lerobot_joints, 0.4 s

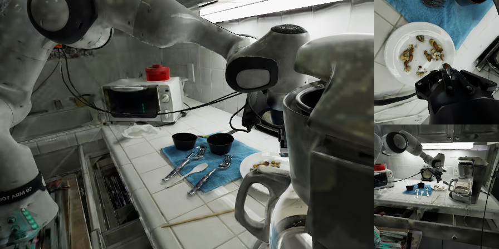R joints -23 40 -10 -81 25 128 7, 677 -357 52, 26 12 -96, 75 60 28, 12. Camera 162 -696 374, 47 81 -36, 85 -52 -7
{"j1.pos": -23.5, "j2.pos": 40.0, "j3.pos": -10.4, "j4.pos": -81.3, "j5.pos": 25.3, "j6.pos": 128.2, "j7.pos": 7.3, "grip.pos": 13}

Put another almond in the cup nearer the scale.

{"j1.pos": -23.3, "j2.pos": 39.6, "j3.pos": -10.7, "j4.pos": -81.2, "j5.pos": 24.0, "j6.pos": 127.6, "j7.pos": 8.7, "grip.pos": 0}
